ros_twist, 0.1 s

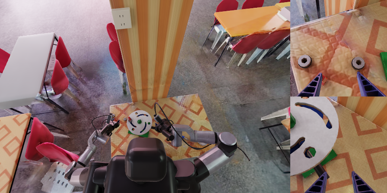R 366 -113 282, 56 38 -73, 66 -74 12, 37. L 447 266 109, 75 -24 -62, -25 -96 7, 53. Camera 37 -32 1314, 48 2 -88, 0 -100 -2

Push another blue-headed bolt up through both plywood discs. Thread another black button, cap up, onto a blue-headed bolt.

right_twist: {linear: {x: 0.007, y: -0.049, z: -0.014}, angular: {x: 0.05, y: -0.12, z: -0.17}}
right_gripper: {position: 0.037}
left_twist: {linear: {x: 0.017, y: 0.024, z: -0.019}, angular: {x: 0.04, y: 0.18, z: 0.10}}
left_gripper: {position: 0.054}
